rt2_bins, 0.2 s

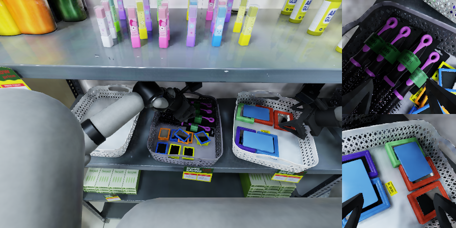R 457 -338 129, 64 38 -67, 68 -69 26, 86. L 530 -4 95, 39 -56 -73, -87 -47 -10, 65. Base. Camera 64 62 547, 70 0 -72, 0 -100 0

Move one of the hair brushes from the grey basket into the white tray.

0 128 128 128 128 128 128 7 150 129 125 135 120 92 75 128 128 128
